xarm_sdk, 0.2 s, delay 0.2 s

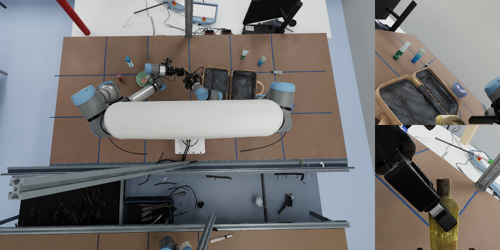R 447 -10 246, 71 18 -68, 54 -76 36, 57. L 497 18 237, -1 -97 -26, -71 -18 68, 27. Camera -175 29 1620, 18 0 -98, -3 -100 0
right.set_servo_cartesian([446.9, -10.4, 246.0, 152.0, -39.6, 53.8])
right.set_gripper_position(553)
left.set_servo_cartesian([497.3, 18.3, 236.6, 110.7, -43.2, -15.0])
left.set_gripper_position(263)

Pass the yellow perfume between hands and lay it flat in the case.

right.set_servo_cartesian([484.1, 4.1, 215.2, 151.6, -39.7, 54.1])
right.set_gripper_position(554)
left.set_servo_cartesian([497.3, 18.7, 236.3, 110.7, -43.2, -15.0])
left.set_gripper_position(2)
